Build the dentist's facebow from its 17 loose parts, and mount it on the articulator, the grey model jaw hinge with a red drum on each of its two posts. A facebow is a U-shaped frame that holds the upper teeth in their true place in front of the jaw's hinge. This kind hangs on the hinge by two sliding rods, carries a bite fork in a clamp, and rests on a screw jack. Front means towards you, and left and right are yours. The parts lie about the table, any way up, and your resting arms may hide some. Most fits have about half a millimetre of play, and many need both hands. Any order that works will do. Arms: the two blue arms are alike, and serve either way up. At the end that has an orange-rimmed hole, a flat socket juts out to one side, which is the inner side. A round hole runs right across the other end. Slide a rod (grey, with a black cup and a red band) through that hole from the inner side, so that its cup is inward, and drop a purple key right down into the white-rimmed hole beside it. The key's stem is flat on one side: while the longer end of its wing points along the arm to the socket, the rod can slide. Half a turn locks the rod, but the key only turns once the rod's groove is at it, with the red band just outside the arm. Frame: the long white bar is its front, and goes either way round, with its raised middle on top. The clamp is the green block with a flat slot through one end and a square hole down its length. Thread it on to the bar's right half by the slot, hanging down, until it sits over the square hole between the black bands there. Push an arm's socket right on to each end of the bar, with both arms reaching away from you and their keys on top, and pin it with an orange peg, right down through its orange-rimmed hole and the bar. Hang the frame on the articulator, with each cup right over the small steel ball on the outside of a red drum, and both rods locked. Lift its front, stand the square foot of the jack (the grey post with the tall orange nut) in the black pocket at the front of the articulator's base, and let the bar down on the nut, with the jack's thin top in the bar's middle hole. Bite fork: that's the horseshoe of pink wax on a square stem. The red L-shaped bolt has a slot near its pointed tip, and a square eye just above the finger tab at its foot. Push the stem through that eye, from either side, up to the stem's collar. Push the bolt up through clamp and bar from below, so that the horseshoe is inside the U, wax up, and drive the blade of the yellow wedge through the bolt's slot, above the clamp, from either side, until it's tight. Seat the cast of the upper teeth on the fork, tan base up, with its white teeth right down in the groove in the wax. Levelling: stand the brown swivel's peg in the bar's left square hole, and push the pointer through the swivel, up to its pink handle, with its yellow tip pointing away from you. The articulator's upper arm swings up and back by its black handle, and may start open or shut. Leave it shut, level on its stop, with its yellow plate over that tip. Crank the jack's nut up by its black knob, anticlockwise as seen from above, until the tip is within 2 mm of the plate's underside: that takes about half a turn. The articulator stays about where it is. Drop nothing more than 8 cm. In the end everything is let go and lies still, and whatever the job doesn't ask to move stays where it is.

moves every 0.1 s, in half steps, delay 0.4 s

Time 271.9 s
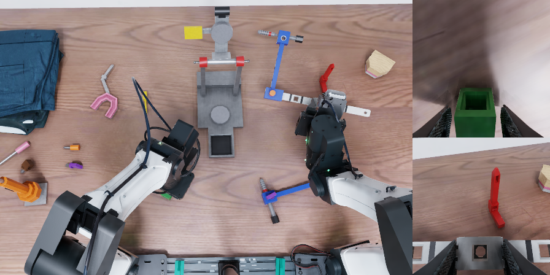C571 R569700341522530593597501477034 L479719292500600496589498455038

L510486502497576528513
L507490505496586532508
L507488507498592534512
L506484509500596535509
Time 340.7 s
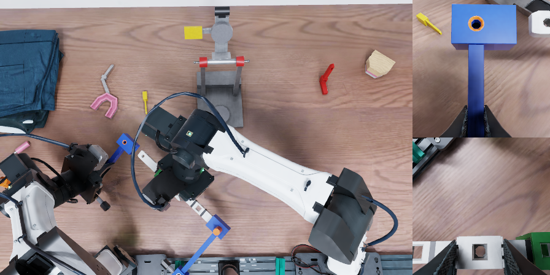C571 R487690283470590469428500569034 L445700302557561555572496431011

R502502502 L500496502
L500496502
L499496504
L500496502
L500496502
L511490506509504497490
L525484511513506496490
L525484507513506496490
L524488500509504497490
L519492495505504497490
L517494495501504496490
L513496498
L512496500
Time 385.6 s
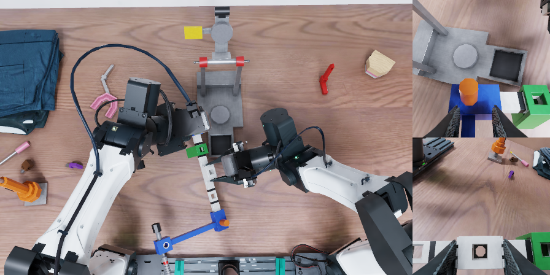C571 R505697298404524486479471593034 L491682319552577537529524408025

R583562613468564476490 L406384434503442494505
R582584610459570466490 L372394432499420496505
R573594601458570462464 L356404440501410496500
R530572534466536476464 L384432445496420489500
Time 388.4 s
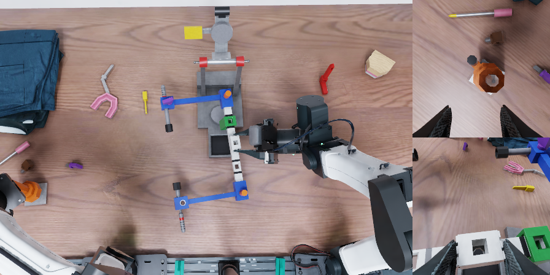C571 R517700313404526507500475597036 L393681282470589536578501563038

R497486495506498501490 L511492528511508496500
R497486495506498501490 L511492528511508496500
R497486495506498501490 L511490528511508496500
R497486495506498501490 L509490528511508496500
R497486495506498501490 L509490528511508496500
R497486495506498501490 L511490528511508496500
R499488496506498501490 L511490528511508496500
R499494496 L509490528511508496500
L509490528511508496500
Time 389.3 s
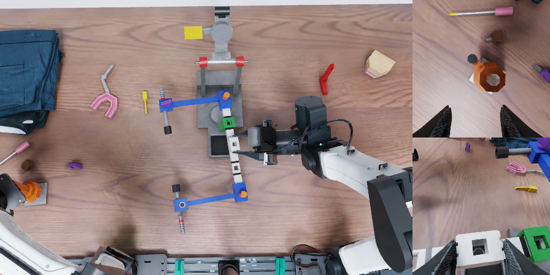C571 R517700312404526507500475597036 L394682282470589535578501563038

L509490528511508496500
L509476538514512499500
L509462550518516501500
L508462546518514501500
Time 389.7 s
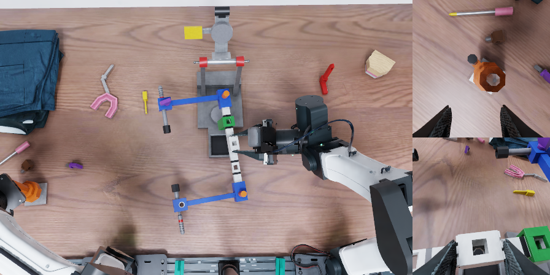C571 R517698312404526507500473596036 L394682282470589535578501563038

L506464544516512501500
L505482527511508498500
L506498513507504495500
L506498513507504497500
L507496516507504497500
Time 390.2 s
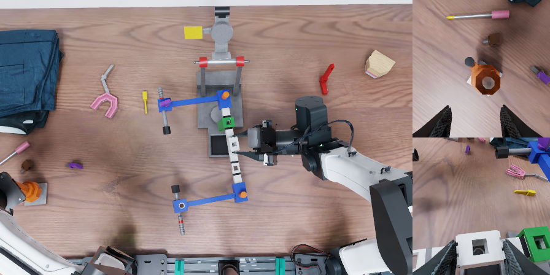C571 R517699312404526507499473596036 L394681283471588537579500562038

L507496518507504497500
L507494518507504497500
L507494518507506497500
L507494518507506497500
L507494518507506497500
L507494518507506497500
L507494518507506497500
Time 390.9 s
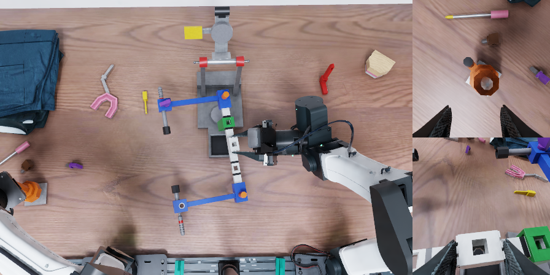C571 R517699312404526507499473596036 L394681283471588537578499562038

L507494518507506497500
L507494518507506497500
L506494513506504499500
L502492511506502499500
L503492509
L503494509
L501494508
L501494506
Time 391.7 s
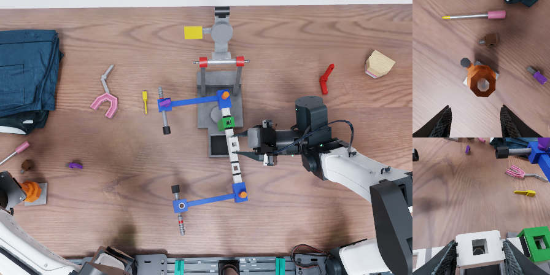C571 R517699312404526507499473596036 L394681284473588538579498561038

L501494506
L501494508
L501494508
L501494506
L501494506
L501494506
L501488514506490503500
L502484521507476505500
L501486518507464505500
L499492508505454505500
L496504499502446500500
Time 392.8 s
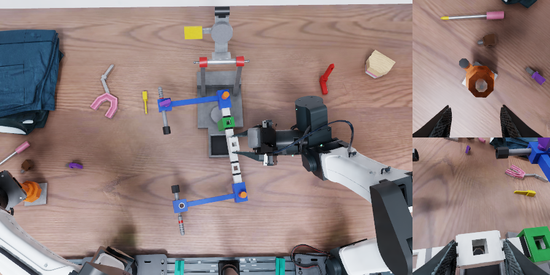C571 R517699312404526507499473596036 L394681284473588539578497562038

L492510497500444498500
L488498500502442500500
L483486503503442505500
L481484505503442505500
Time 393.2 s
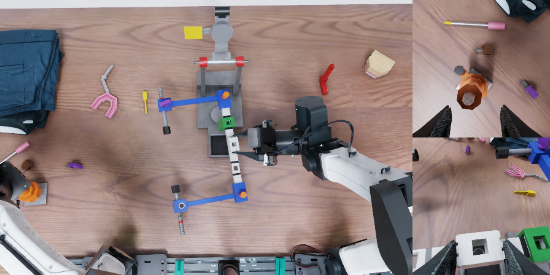C571 R517699312404526507499473596036 L395681288466587536567496574038

L479482502505440507500
L482484501505440507500
L486486501505442507500
L485486503505442507500
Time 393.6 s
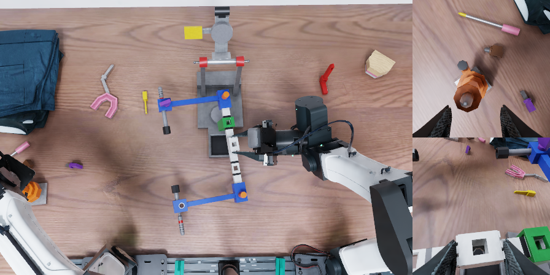C571 R517699312404526507499473596035 L394682290460588526546495588038

L483484503505442507500
L483484503505442507500
L483484505504442509500
L485484505506444509500
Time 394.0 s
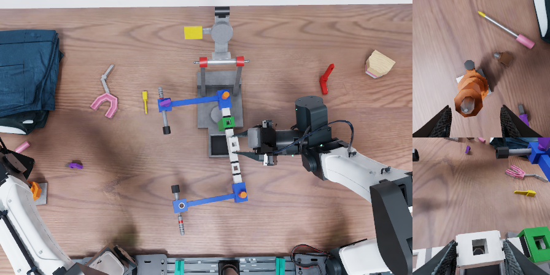C571 R517699312404526507499473596035 L393683290455588514522496597038

L486486508506444511500
L486486508506444511500
L486486508506444511500
L486488508506444511500
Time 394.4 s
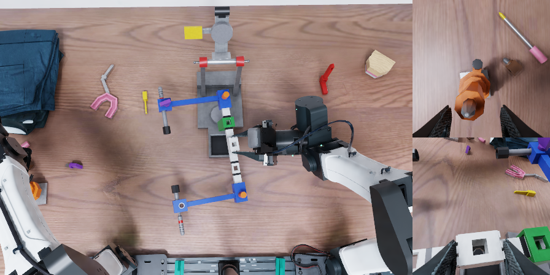C571 R517699312404526507499473596035 L393685290454589501495497600038

L486488510506446511500
L486490512504446511500
L488490512504448511500
L486502499502462511500
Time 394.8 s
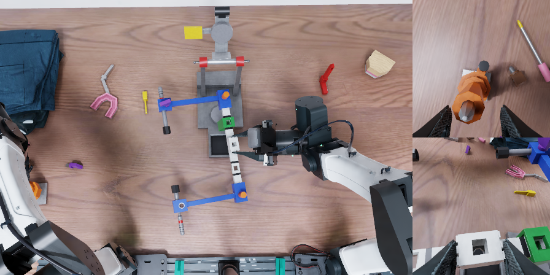C571 R517699312404526507499473596035 L392686291456589488469497595038

L482514487500478510500
L482512485499488508500
L486514485495494505500
L488508488495496505500
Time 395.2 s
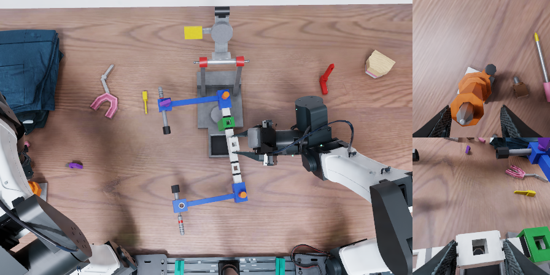C571 R517699312404526507499473596035 L391687291460589478447498585038

L490506488493498505500
L492504488493498505500
L492504490493498505500
L492504488493496505500
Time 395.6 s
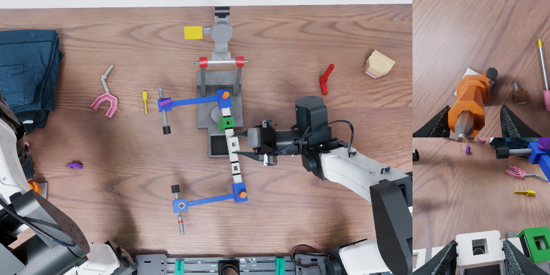C571 R517699312404526507499473596035 L390689291460589477444496583038

L494502487495494505500
L494502487495494505500
L494502487495496505500
L494500487495496505500
L492500488495498505500
L492498488495498505500
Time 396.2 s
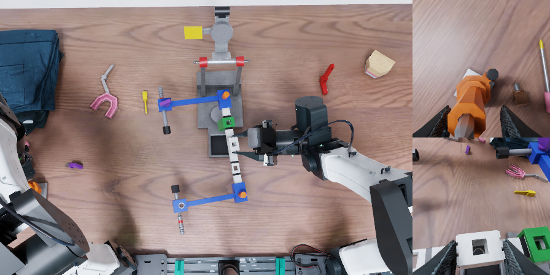C571 R517699312404526507499473596035 L390689290460589477443496582038

L492498488495498505500
L492498488495498505500
L492498490495498505500
L492498488495498505500
L494498491495498503500
L495498493
L495498493
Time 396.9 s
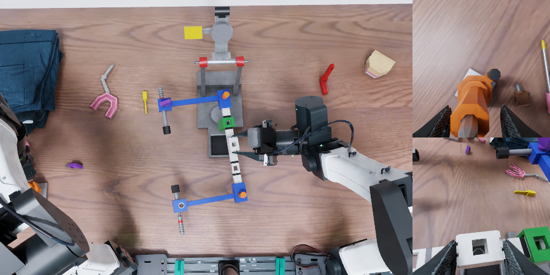C571 R517699312404526507499473596035 L390689290460589476443497582038

L493498495
L493498495
L495498495
L495498495
L495498495
L495498495
L495498495
L495498495
L494500497
L496500497
hold
L498500500500500502491
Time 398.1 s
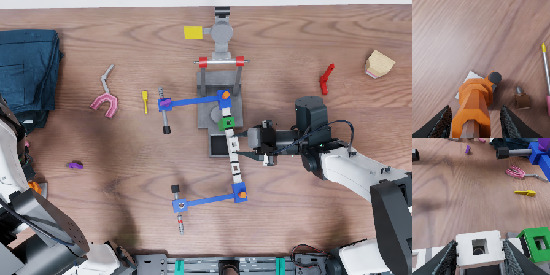C571 R517699312404526507499473596035 L390689289460588475442497582038

L498500500500500502491
L500502498498500500482
L500502498498500500482
L500502498500500500485
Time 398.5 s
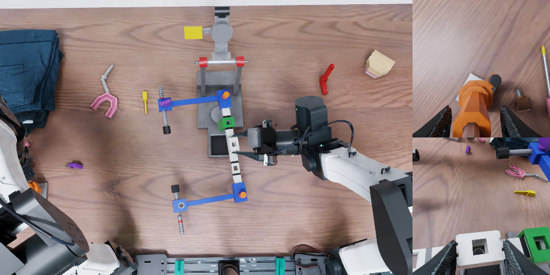C571 R517699312404526507499473596035 L389689289459587474442497581034

L500502500500500500486
L500502498498500500491
L500502498498500500491
L500502498500500500491
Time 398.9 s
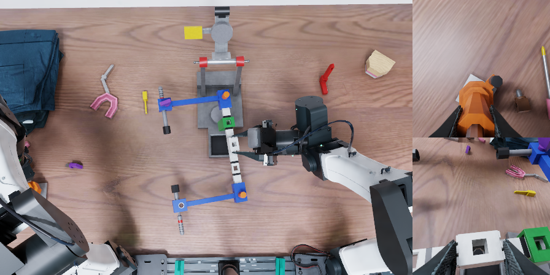C571 R517699312404526507499473596035 L389689289459587474442497581020

hold
hold
hold
L497462504506500503490
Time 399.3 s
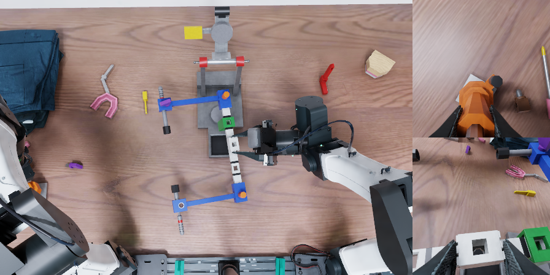C571 R517699312404526507499473596035 L389689289459587474442497581020

L494422509511500508490
L505406519513510508490
L512402533514522511490
L544428536511542506490
L569450543508558501490
L581462545506570499490
L584474540502572498490
